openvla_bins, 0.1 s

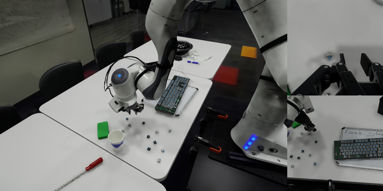R -59 94 900, 9 48 87, 99 4 -12, 34. Camera 689, -2 -80 -60

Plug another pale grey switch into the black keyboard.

124 133 130 125 126 128 98
